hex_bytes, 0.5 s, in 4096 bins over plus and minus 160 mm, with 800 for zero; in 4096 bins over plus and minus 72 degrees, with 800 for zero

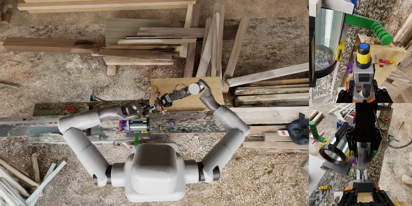R 33 1072 361, -77 62 -16, -36 -22 91, 26. L -68 1101 331, 24 92 30, -36 -20 91, 36. Camera 1349, -1 95 32, 100 1 0

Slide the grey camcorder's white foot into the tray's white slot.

800800800800800800FFF83B8058697FB8037FCFFF
